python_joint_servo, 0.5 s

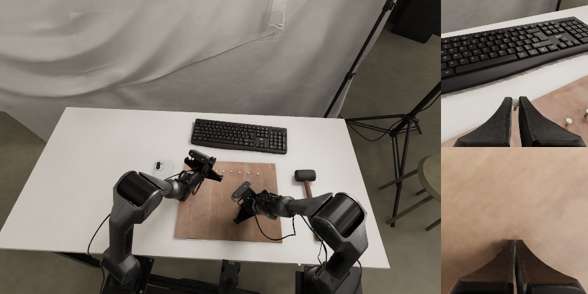R joints 50 104 -36 -12 1 9, 248 -68 21, 32 31 -90, 72 -69 2, 0. L joints -26 114 -42 -2 -43 -3, 406 62 90, 80 -43 -42, -48 -88 1, 6. Camera -104 15 946, 56 2 -83, 5 -100 1
right.servo_j([0.875, 1.820, -0.628, -0.214, 0.011, 0.152])
right.gripper.move(0.000)
left.servo_j([-0.453, 1.990, -0.736, -0.035, -0.751, -0.052])
left.gripper.move(0.006)

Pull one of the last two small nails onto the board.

right.servo_j([0.881, 1.853, -0.599, -0.212, 0.037, 0.154])
left.servo_j([-0.431, 1.771, -0.795, -0.199, -0.163, -0.100])
left.gripper.move(0.000)
